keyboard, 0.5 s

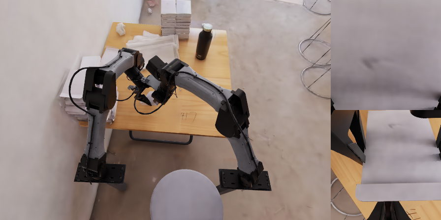R -20 736 457, -21 97 11, 55 3 84, 8. L -51 778 497, 61 69 -40, 54 2 84, 86. Camera 867, 0 88 48, 100 0 0

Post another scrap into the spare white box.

R> a1 z13 L> x3
